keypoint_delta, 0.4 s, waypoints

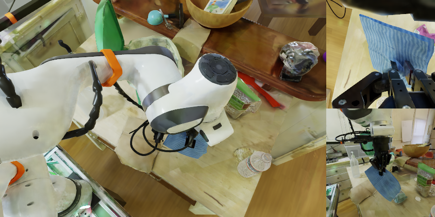R 91 626 226, -1 100 1, 26 -1 96, 13. Camera 840, 1 89 45, 100 -1 0

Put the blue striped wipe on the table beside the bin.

R519621450506500509499501483
